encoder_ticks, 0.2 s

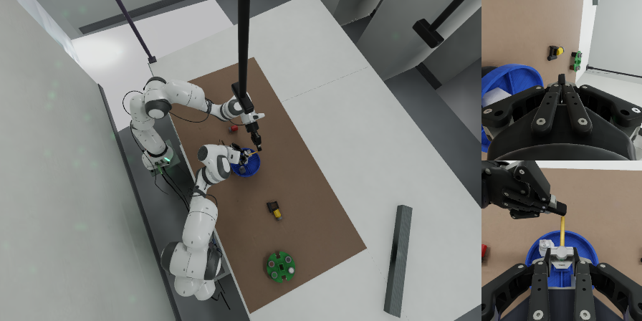R joints 3 2 49 -116 -47 133 80, 476 43 250, 63 0 -77, 1 -100 1, 31. L joints 11 16 -34 -109 -66 120 22, 574 46 217, -6 -90 -43, 3 -44 90, 0. Camera 273 -331 1453, 13 28 -95, 91 -42 0
2081,2071,2601,732,1512,3561,2953,31,2176,2234,1661,808,1298,3412,2296,0

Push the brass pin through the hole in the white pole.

2083,2074,2602,732,1509,3561,2957,0,2167,2258,1668,836,1333,3409,2264,0
